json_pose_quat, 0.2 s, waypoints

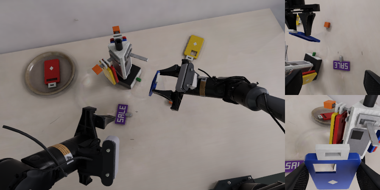R 389 -101 167, 47 80 -37, 88 -46 12, 60. L 227 71 279, 35 -54 -76, -78 28 -56, 79. Camera 116 11 764, 37 -8 -92, -21 -98 0
{"right": {"position": [0.389, -0.101, 0.167], "rotation": [0.249, -0.691, -0.457, -0.502], "gripper": 0.060}, "left": {"position": [0.227, 0.071, 0.279], "rotation": [0.010, -0.491, 0.801, -0.344], "gripper": 0.079}}

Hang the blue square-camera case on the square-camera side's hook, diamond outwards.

{"right": {"position": [0.421, -0.124, 0.145], "rotation": [0.245, -0.721, -0.435, -0.481], "gripper": 0.019}, "left": {"gripper": 0.080}}
